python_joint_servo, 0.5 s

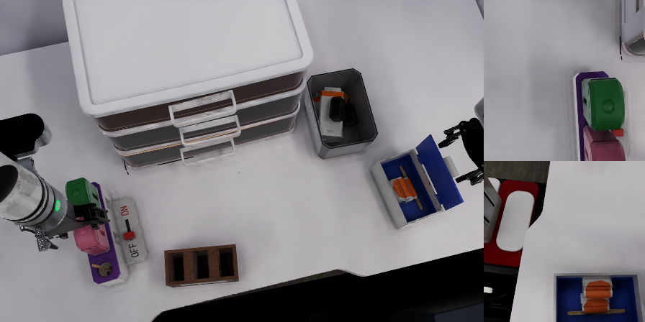R joints 30 70 -113 -51 91 82 -107, 315 -364 167, -5 29 -96, 99 15 -1, 57. L joints -55 -70 137 85 -81 -78 -51, 330 245 193, -1 0 -100, 7 -100 0, 45. Camera 159 27 978, 27 -6 -96, -21 -98 0
right.servo_j([0.526, 1.217, -1.966, -0.887, 1.595, 1.438, -1.865])
right.gripper.move(0.057)
left.servo_j([-0.965, -1.225, 2.389, 1.477, -1.410, -1.362, -0.886])
left.gripper.move(0.045)

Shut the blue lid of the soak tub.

right.servo_j([0.512, 1.217, -1.966, -0.856, 1.590, 1.417, -1.896])
right.gripper.move(0.058)
left.gripper.move(0.046)
